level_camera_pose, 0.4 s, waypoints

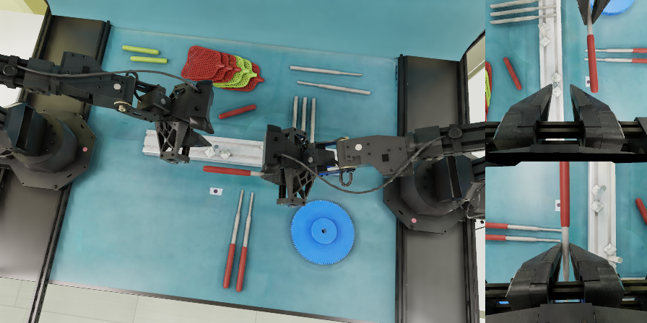R 61 748 197, -60 80 5, 7 -1 100, 8. L -61 702 262, 60 80 -7, -14 2 -99, 20. Camera 897, 1 96 29, 100 -1 0
R515687299440580505507499600008 L485676315560580493486502401020

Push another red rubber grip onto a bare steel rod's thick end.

R516695288446581477459499591000 L461684349559581496490503401019
